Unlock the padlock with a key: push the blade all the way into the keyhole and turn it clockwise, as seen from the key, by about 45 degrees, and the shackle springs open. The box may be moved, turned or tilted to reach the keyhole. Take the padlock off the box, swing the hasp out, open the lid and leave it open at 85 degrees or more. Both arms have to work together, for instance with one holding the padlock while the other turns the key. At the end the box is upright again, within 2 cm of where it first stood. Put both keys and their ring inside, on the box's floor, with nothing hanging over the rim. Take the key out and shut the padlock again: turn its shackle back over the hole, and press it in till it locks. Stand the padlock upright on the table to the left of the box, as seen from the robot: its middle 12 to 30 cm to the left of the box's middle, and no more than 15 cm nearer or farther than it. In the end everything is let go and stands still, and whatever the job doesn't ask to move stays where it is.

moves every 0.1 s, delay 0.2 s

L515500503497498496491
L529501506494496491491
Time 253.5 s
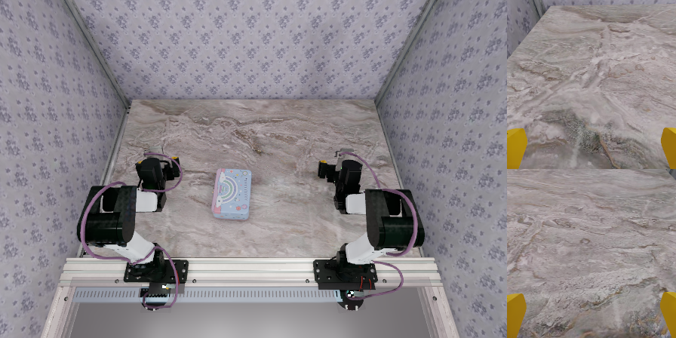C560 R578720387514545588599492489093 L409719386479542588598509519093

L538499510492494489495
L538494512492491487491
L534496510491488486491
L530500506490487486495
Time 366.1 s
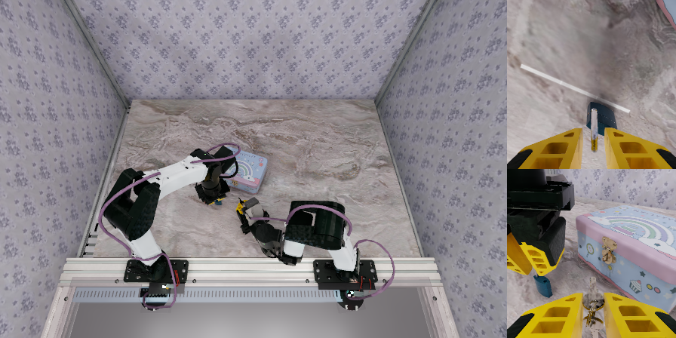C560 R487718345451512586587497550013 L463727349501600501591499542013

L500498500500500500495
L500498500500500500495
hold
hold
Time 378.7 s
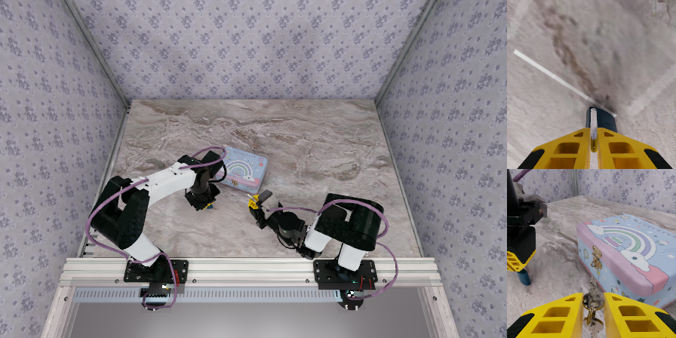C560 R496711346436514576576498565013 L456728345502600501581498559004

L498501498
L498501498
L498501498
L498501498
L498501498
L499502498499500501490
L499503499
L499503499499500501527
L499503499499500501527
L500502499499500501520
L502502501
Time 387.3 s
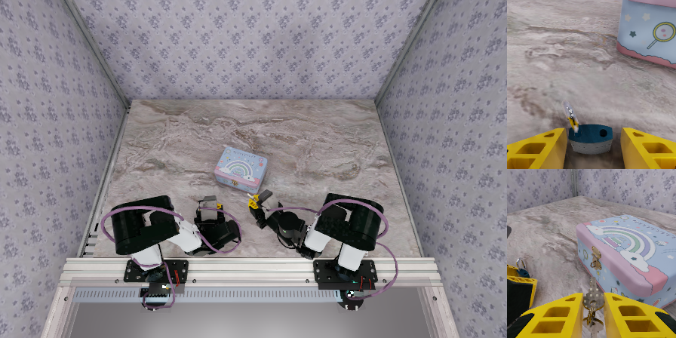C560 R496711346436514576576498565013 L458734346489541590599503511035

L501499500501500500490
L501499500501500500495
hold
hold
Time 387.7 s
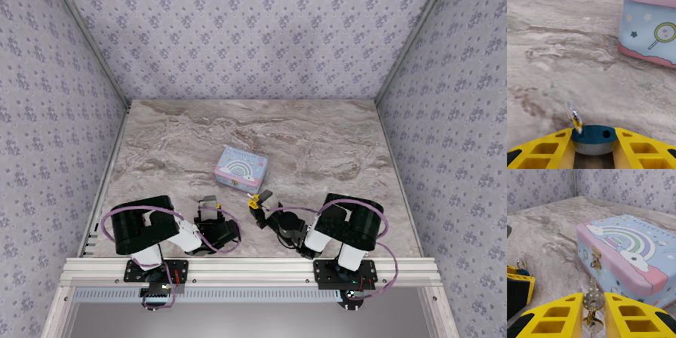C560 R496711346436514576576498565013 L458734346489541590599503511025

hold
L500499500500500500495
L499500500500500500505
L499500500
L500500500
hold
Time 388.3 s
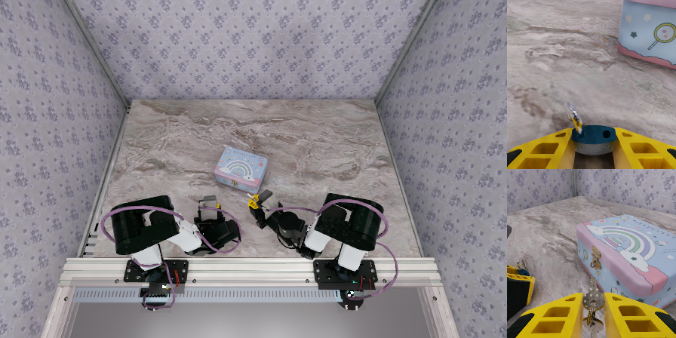C560 R496711346436514576576498565013 L458734346489541590599502511024

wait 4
R500500500500500500490 L500490500493499496490
L500480500486499491490
L501475501481499487490
L503478501477499486490
L501491498473501490490
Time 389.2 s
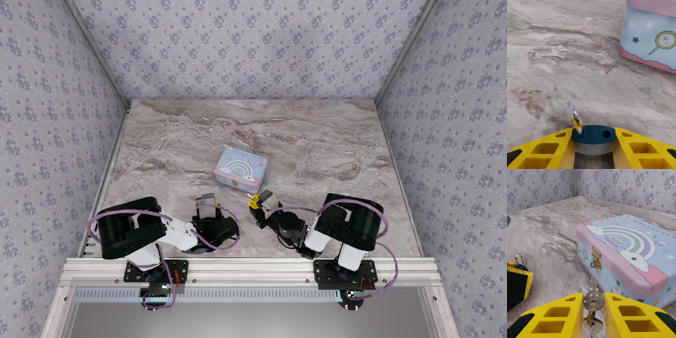C560 R496711346436514576576498565013 L458727348492548588599493513024

L500499495470503491490
L501498494469503489490
L504495493470503486490
L507491493471504484490
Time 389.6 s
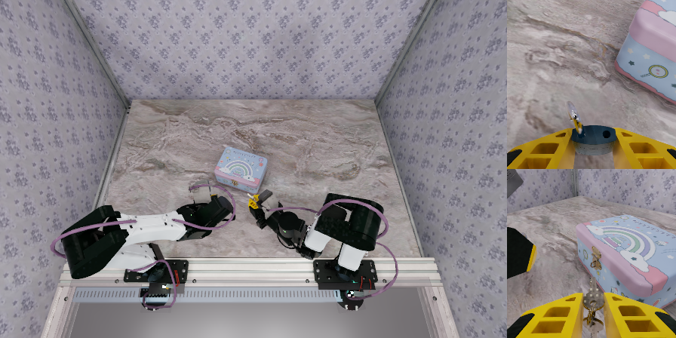C560 R496711346436514576576498565013 L457724350496567574597485518024

L509490492471505484490
L509488492472505483490
L511486492472506483490
L511487491472506483490
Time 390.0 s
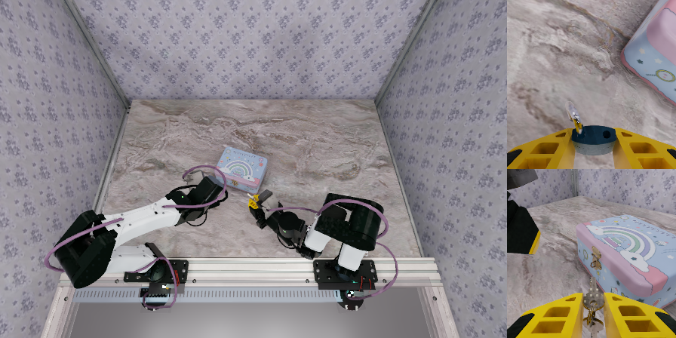C560 R496711346436514576576498565013 L456721352506583555593476527024

L512488490472507483490
L512489489471507482490
L511488488471506482490
R486497494503502497490 L512487488474506482490
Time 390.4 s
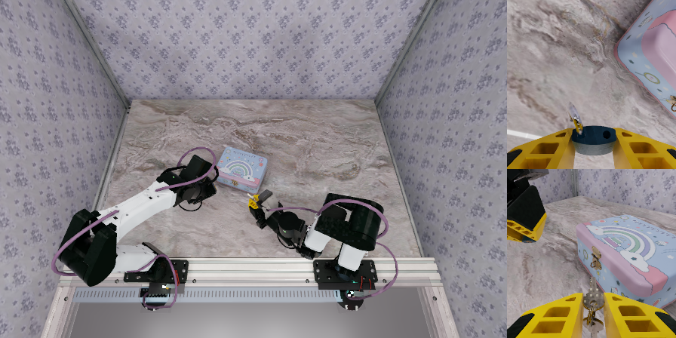C560 R496711346436514576576498565013 L457717354519592535589469534024

R473495489506504494490 L512486487476506483490
R463494486508505491490 L512486487478506484490
R464498487509508487490 L512485488479505484490
R472503492509510485490 L511484489480505484490
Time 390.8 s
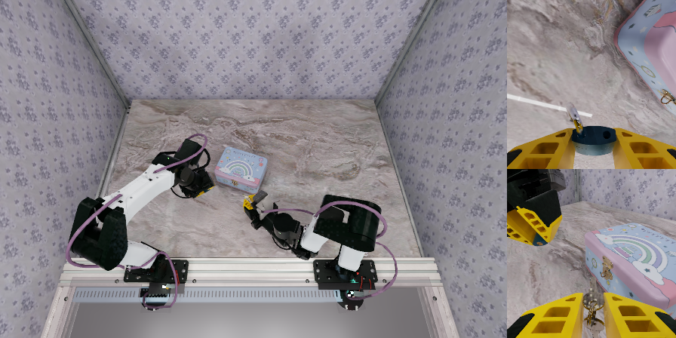C560 R487708343435510575576496565013 L457715354530594516584466541024

R478505494509511485490 L510485489482504485490
R486508496507510486490 L510486489484504487490
R490508501506509487490 L510486489486504488490
R492507504506508488490 L510486490487503489490
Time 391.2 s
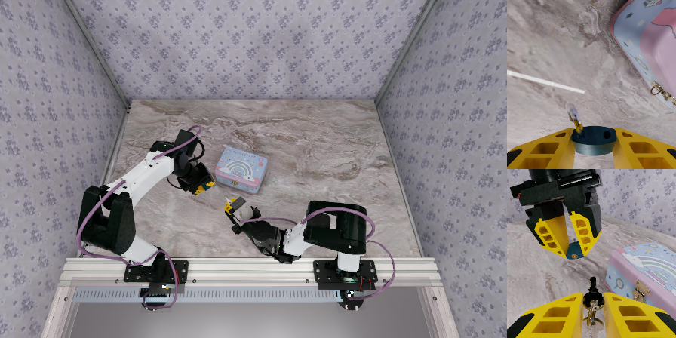C560 R476706340440508580578484560013 L457713355539592503581464546024

R491507505506506489490 L508486491488502489490
R492507503505505490490 L508486491488502490490
R493507501504504491490 L508486491489502490490
R494506501503503492490 L508487491490502491490
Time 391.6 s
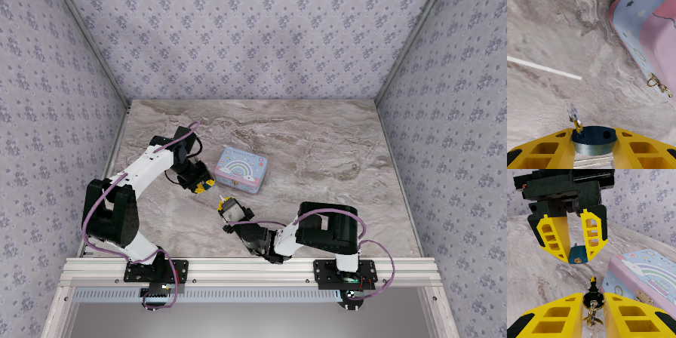C560 R472706342445507583580476555013 L458712355544590496579463548024

R493506500503503492490 L508487491491502491490
R493507500503503492490 L507487492491502491490
R494507499503503492490 L507487493491501491490
R497508498502502493490 L507488493492501492490
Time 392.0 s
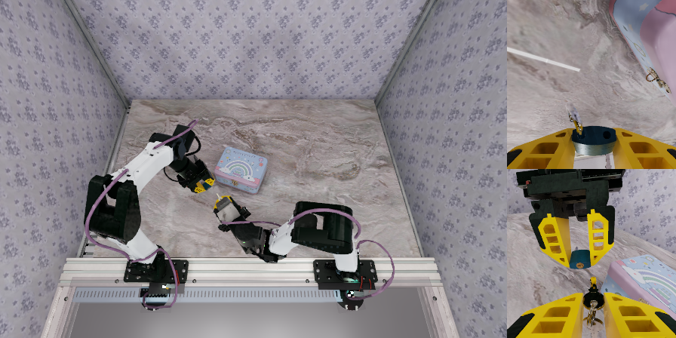C560 R469705343447506585581472552013 L458712355546588492579463550024

R500508497501502494490 L507489492493501493490
R500508496501501495490 L507489492494502493490
R500507496501501495490 L507489493494502493490
R500507496500501495490 L506491494495501494490
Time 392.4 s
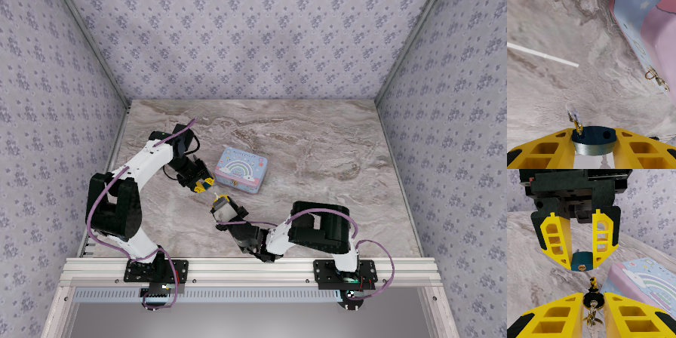C560 R468705344448506585580470551013 L458711355548587489578463550024

R500505497500501497490 L505494494496500496490
R501503499 L503497494497500498490
R501502500 L501498497
hold
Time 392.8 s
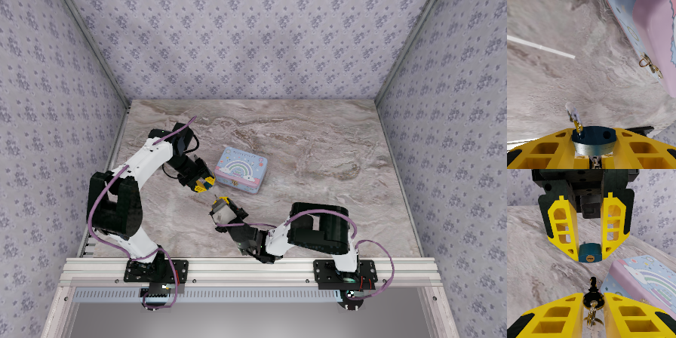C560 R468707343449508586580467551013 L460709353552584485577461551024

hold
hold
hold
hold
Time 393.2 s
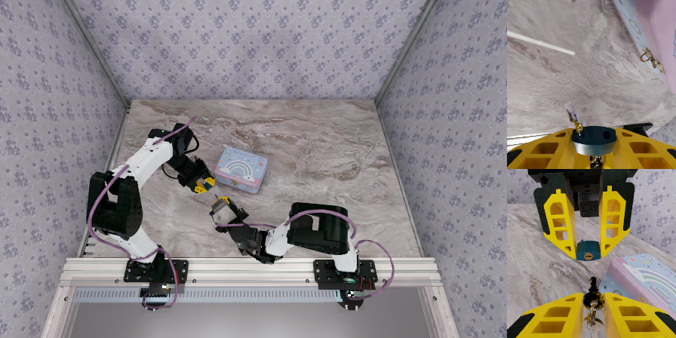C560 R469707343450508586580466550013 L460709353552584485577462552024

R496500504501500499490
R493500507502500498490
R491499509503500497490
R493499510503500497490
R495499509502500497490
R496500510
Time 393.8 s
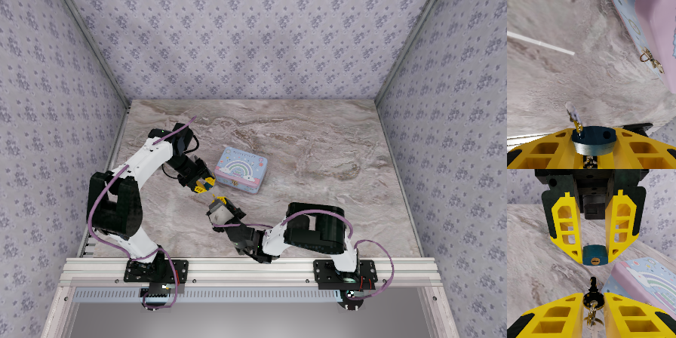C560 R466707343449507586579464549013 L460709353552584485577462552024

R496501511
R497501510
R498502509
R498501507
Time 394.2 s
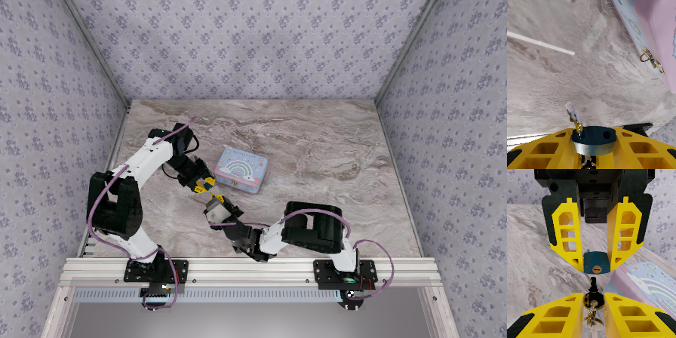C560 R465707346451507587579462548013 L460709353552584485577462552024

R498501506
R498501505
R498501505
R499500505
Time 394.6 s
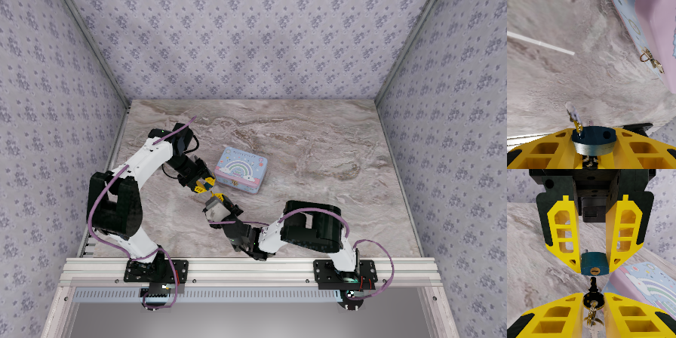C560 R464707346451507587579462548013 L460709353552584485577462552024

R499500505
R499500503
hold
hold
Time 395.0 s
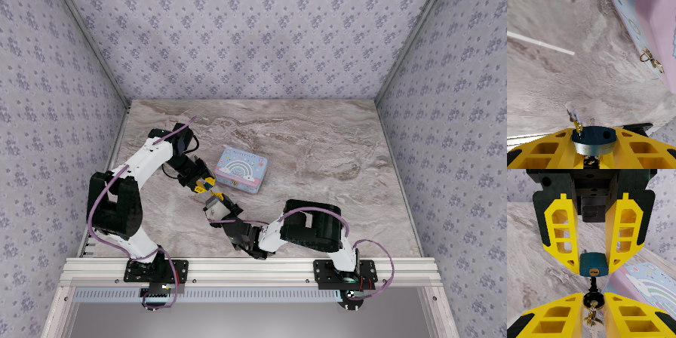C560 R464707348451507587579462548013 L460709353552584485577462552024

hold
hold
hold
hold
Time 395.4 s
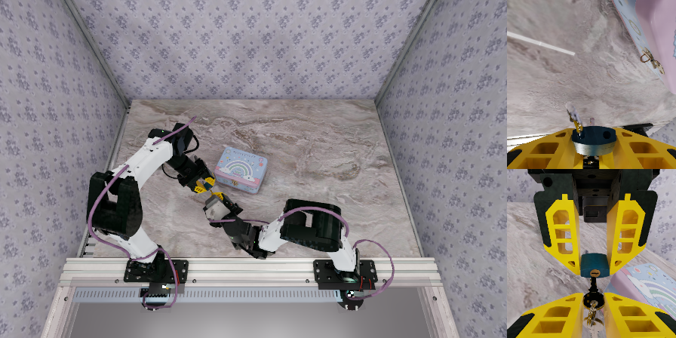C560 R464707347450507586578462549013 L460709353552584485577462552024

R500500502
R500499503
R499499504
R498500504
R498501504
R497502504
R499502503
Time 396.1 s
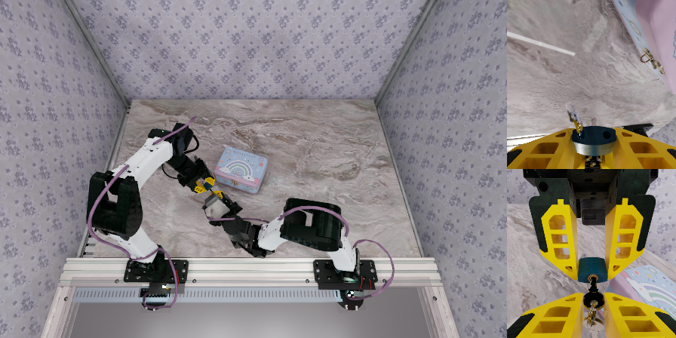C560 R463706349450507586579462549013 L460709353552584485577462552024

R499502502
hold
hold
L501499498
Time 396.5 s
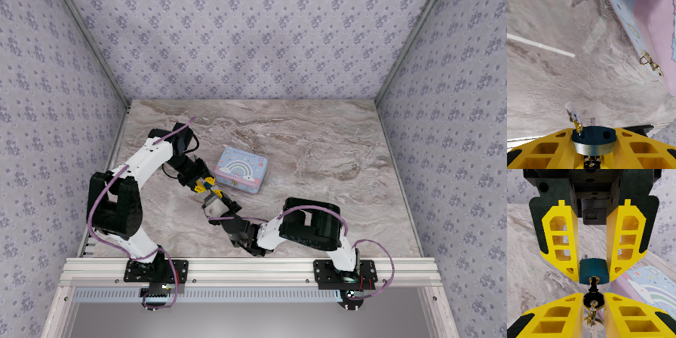C560 R463707349450507586578462549013 L459709354552584486577461551024

L501499498
hold
R501501501
R501501501
R502501502500501499490
R502501502
R503502502500502499490
R503502502
R502502503
R501502504
R501501502
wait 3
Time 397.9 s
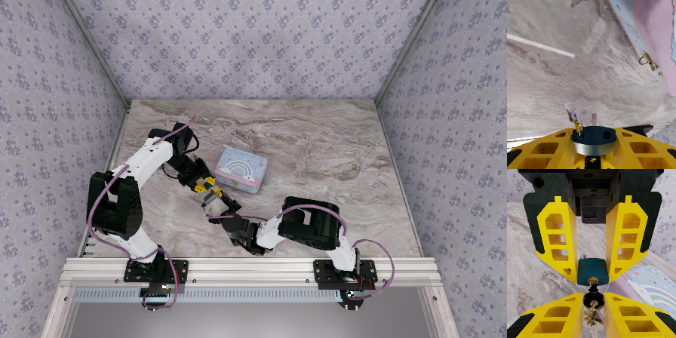C560 R463707350451507587579461548013 L459709354552584486577461551024

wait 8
R502501501
R498501505
R495500509
R493500509
R493501511
R495501509
R496501507
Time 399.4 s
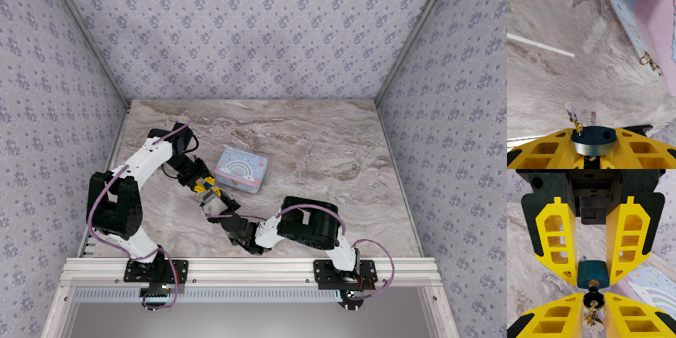C560 R462707351451507587579461548013 L459709354552584485577462552024

R497501505495500506490
R498501504491500513490
R498501504487501518490
R498501504485501522490
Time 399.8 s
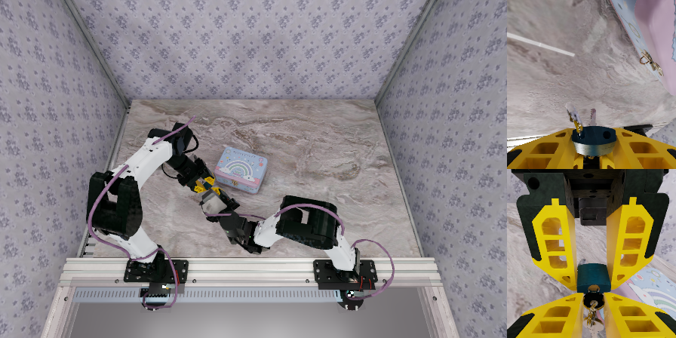C560 R461707352451507587581465548013 L459709353552584485576462552024

R498501504483500523490
R498501504483500524490
R498501504482500524490
R499501504482500524490
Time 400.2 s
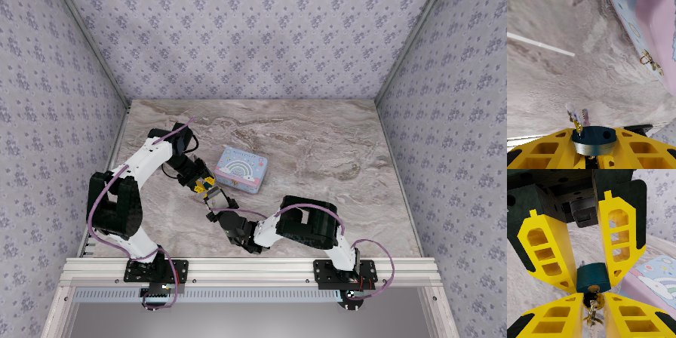C560 R461707352451508587586489549013 L459709353552584485577462552024

R499501504482500524490
R499501504482500524490
R499500504481499523490
R499500504481499523490
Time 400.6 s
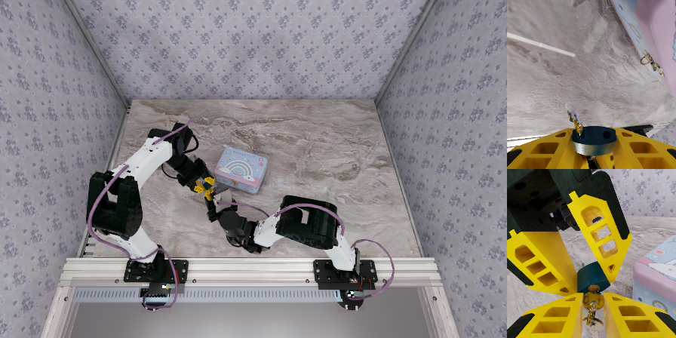C560 R461707352451509587586518547013 L459709353552584485577462552024

R500500504481499523490
R500500504482499523490
R501500503486499517490
R501500503491499510490
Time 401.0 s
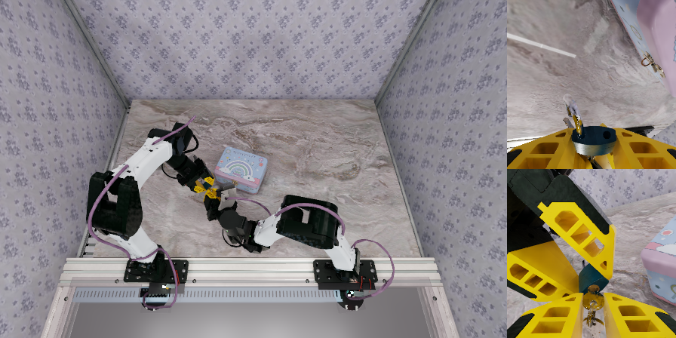C560 R461708352449510586580544542013 L459709354551585486577462552024

R502500502498498498490 L502499500
R503500501504498489490 L502499500
R503500501509498482490
R503500502512498477490
